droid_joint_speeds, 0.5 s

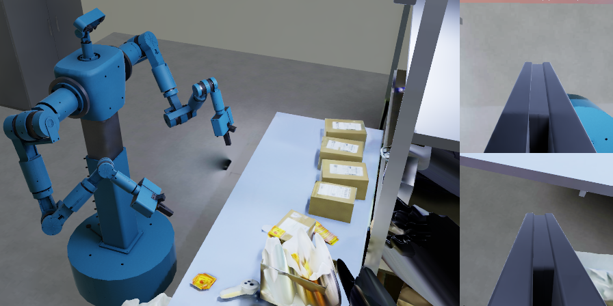R joints 107 -80 49 122 -3 -85 -150, 457 -285 98, 72 20 -67, 25 -97 -2, 0. L joints -120 -103 126 -107 -1 125 -38, 520 231 123, 25 -5 -97, -2 -100 4, 0. Torso joints 201. Base. Camera 1138 -1515 1330, -27 78 -56, 94 33 0

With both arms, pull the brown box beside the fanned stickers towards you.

[0.96, -0.31, -0.06, -0.64, 0.96, -0.48, 0.02, 1.00, -0.18, -0.24, 0.55, 0.48, 0.08, -0.45, -0.49, 1.00, 0.000, 0.000, 0.000, 0.002]
